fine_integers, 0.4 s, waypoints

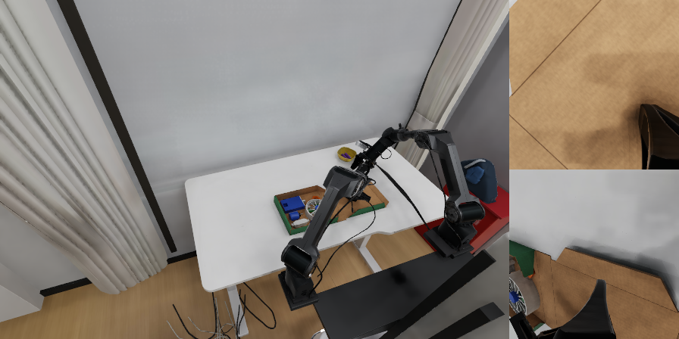R 456 -231 52, -3 61 -79, 3 -79 -61, 71. L 316 -122 15, 28 -26 -92, -70 -72 -1, 0. Camera -323 530 961, 70 -20 -69, -28 -96 -1
45644,-23140,5179,-24797,-556,272,7091,31622,-12198,1546,27313,-11143,5536,0

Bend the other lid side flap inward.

45924,-22999,5285,-24863,-609,100,7037,30776,-10950,-416,27757,-11328,4887,0
